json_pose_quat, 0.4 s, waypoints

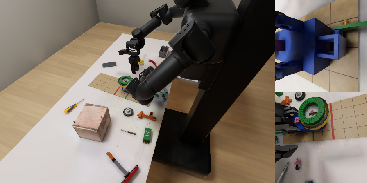R 349 -106 140, -16 20 -97, -20 -97 -16, 42. L 309 -5 39, 50 -6 -87, 12 99 0, 80. Camera 57 743 851, 21 -65 -73, -95 -31 0
{"right": {"position": [0.349, -0.106, 0.140], "rotation": [0.091, -0.988, 0.091, 0.090], "gripper": 0.042}, "left": {"position": [0.309, -0.005, 0.039], "rotation": [0.258, 0.056, 0.964, -0.015], "gripper": 0.080}}

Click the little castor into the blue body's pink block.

{"right": {"position": [0.317, -0.151, 0.136], "rotation": [0.137, -0.934, 0.301, 0.133], "gripper": 0.041}, "left": {"gripper": 0.039}}
